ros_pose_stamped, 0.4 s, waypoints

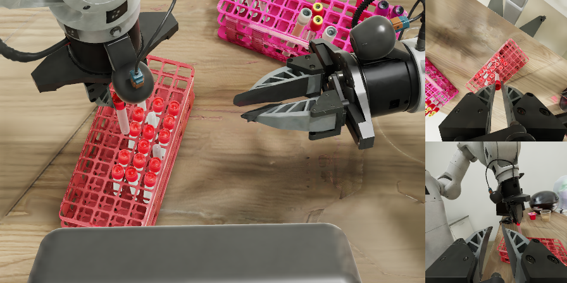R 339 -52 242, -22 98 1, 93 21 -29, 26. L 382 84 179, 0 0 -100, -49 87 0, 13. Camera 6 -4 842, 44 -2 -90, -1 -100 1
right_pose: {position: {x: 0.3390, y: -0.0524, z: 0.2418}, orientation: {x: -0.517, y: -0.479, z: -0.355, w: 0.614}}
right_gripper: {position: 0.0256}
left_pose: {position: {x: 0.3821, y: 0.0844, z: 0.1790}, orientation: {x: 0.253, y: -0.967, z: 0.002, w: 0.002}}
left_gripper: {position: 0.0132}

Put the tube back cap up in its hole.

right_pose: {position: {x: 0.3388, y: -0.0521, z: 0.2417}, orientation: {x: -0.517, y: -0.479, z: -0.356, w: 0.614}}
left_pose: {position: {x: 0.3786, y: 0.0837, z: 0.1409}, orientation: {x: 0.252, y: -0.968, z: -0.001, w: 0.003}}
left_gripper: {position: 0.0000}
